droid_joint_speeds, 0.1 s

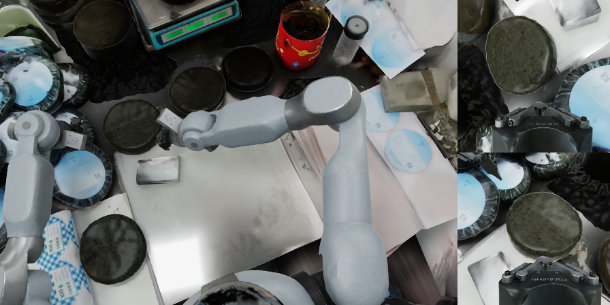R joints 21 65 -90 88 109 -21 23, 585 7 104, 46 35 -82, 61 -79 1, 0. L joints 12 -56 19 -66 34 -17 73, 669 197 128, 30 -23 -92, -71 60 -38, 0. Camera 78 -15 1277, 30 -13 -95, -40 -92 0

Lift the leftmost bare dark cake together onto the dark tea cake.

[-0.01, -0.03, -0.01, -0.15, -0.02, -0.02, -0.12, 1.00, -0.21, -0.31, 0.11, 0.61, 0.14, -0.25, -0.20, 1.00]
